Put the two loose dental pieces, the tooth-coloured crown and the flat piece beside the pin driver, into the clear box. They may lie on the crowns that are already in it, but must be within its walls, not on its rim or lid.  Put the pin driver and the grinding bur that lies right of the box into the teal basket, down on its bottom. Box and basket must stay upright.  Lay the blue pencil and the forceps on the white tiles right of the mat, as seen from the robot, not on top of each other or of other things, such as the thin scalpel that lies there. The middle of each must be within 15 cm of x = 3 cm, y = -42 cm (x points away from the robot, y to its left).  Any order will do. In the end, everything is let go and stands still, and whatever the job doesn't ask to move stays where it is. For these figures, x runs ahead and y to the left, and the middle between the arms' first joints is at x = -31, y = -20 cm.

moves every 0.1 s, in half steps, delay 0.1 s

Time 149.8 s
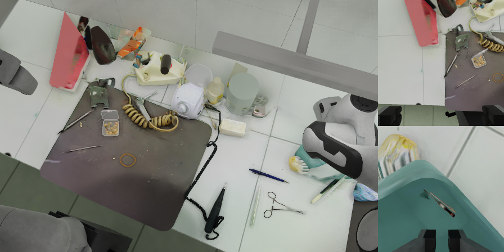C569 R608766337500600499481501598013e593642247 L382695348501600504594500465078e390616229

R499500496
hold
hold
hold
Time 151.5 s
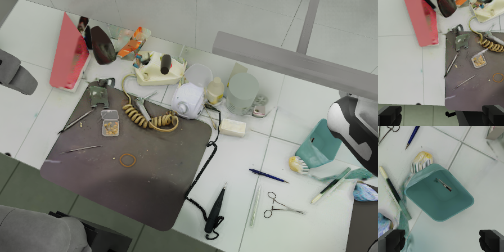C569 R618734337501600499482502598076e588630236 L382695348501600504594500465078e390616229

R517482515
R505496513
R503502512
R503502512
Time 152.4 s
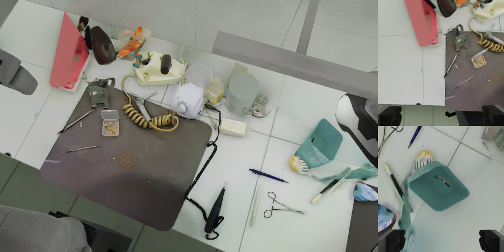C569 R620730338500600499481501598076e589629235 L382695348501600504594500465078e390616229

R500506504
hold
hold
hold
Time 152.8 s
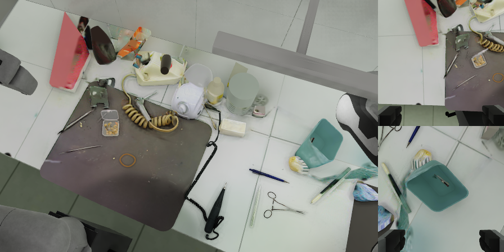C569 R620732339500600499481501598076e590630236 L382695348501600504594500465078e390616229

hold
hold
hold
hold
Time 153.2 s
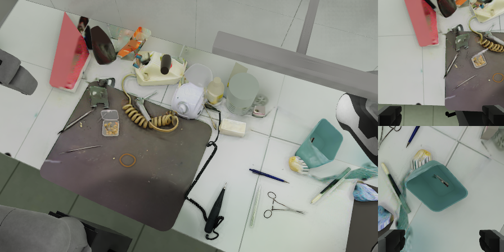C569 R620732340499600499481501598076e590630236 L382695348501600504594500465078e390616229

hold
hold
hold
hold
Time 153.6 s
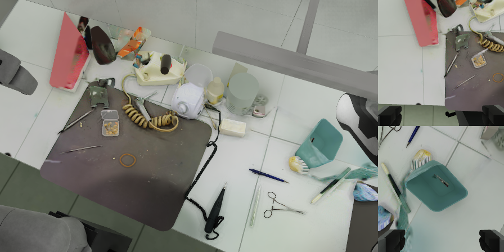C569 R620732340499600499481501598076e590630236 L382695348501600504594500465078e390616229

hold
hold
hold
hold
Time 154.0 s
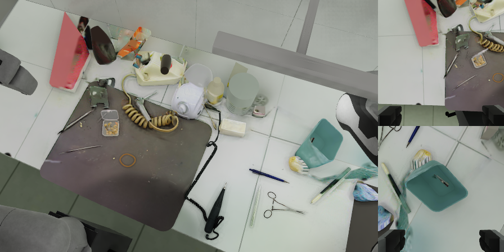C569 R620732340499600499481501598076e590630236 L382695348501600504594500465078e390616229

done
